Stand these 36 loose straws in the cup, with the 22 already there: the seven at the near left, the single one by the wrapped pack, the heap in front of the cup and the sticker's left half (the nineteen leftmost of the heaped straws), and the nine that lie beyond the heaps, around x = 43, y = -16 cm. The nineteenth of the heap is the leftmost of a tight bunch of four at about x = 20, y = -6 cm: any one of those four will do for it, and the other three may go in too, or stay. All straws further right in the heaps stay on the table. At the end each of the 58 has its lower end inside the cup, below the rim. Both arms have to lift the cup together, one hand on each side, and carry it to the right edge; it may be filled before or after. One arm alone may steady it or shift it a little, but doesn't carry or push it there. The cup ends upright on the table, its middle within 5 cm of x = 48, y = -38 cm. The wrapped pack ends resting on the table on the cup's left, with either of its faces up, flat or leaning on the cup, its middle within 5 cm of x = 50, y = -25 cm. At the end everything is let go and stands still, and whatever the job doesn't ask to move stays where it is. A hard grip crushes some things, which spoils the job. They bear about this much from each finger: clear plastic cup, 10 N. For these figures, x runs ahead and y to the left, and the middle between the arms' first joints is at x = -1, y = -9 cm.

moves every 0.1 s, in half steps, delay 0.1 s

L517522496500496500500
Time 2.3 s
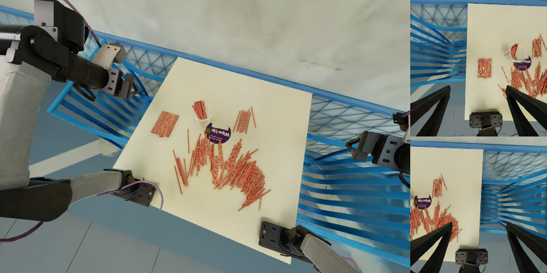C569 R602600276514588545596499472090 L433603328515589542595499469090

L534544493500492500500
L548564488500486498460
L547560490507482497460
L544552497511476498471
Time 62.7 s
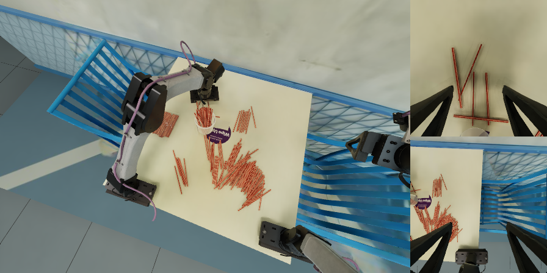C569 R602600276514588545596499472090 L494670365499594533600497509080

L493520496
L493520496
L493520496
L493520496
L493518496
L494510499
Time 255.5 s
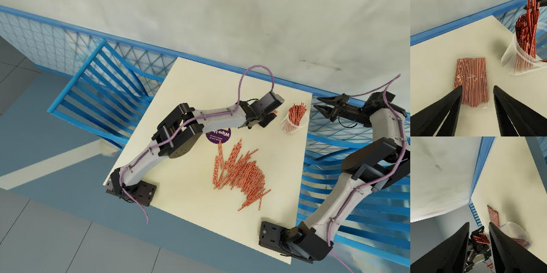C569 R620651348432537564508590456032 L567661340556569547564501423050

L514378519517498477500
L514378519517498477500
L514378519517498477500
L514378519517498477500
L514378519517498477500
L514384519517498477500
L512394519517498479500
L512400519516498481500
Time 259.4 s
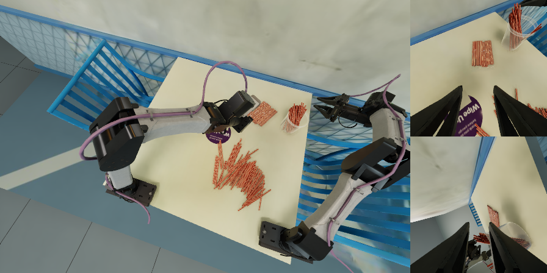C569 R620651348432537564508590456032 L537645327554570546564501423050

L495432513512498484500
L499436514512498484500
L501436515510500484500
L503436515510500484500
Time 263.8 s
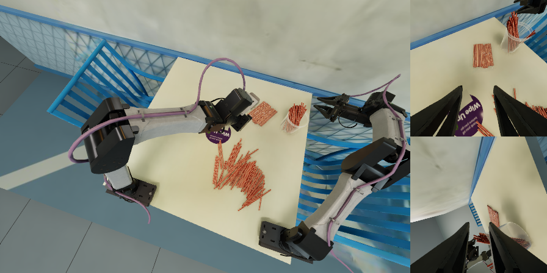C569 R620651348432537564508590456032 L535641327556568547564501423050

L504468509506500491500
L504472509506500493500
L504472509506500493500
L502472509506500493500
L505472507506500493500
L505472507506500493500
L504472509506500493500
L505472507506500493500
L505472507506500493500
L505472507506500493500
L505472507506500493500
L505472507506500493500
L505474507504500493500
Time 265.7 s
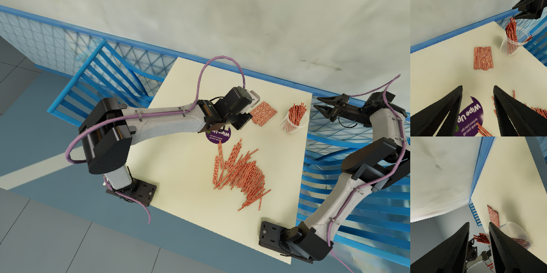C569 R620651348432537564508590456032 L536639328557566549564501423050

L501482504
L501482504
L501482506
L501482506
L501482506
L501482504
L501482504
L501482504
L501484504
L501484504
L501486504
L502488502
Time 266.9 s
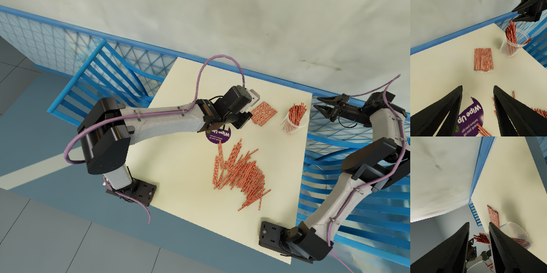C569 R620651348432537564508590456032 L536638329558565549564501423050

L502488502
L502490502
L502490502
L502490502
L502490502
L502490502
L502490502
L502492500
L504494501
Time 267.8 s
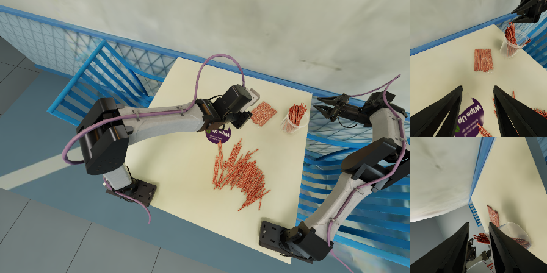C569 R620651348432537564508590456032 L536637329558565549564500423050

L504496501
L504496501
L504498501
L504498501
L504498501
hold
L504498501
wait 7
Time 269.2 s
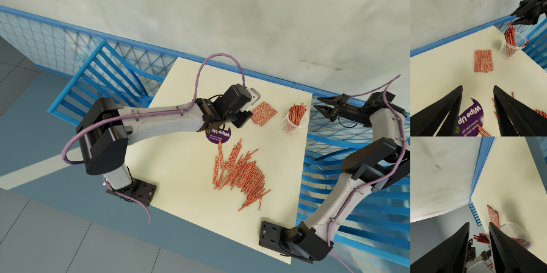C569 R620651348432537564508590456032 L536636329559564549564500423050

hold
hold
hold
hold
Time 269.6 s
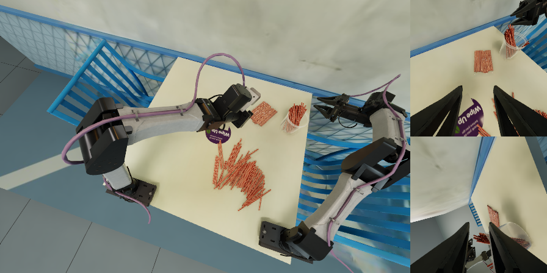C569 R620651348432537564508590456032 L536636329559564549564500423050

done
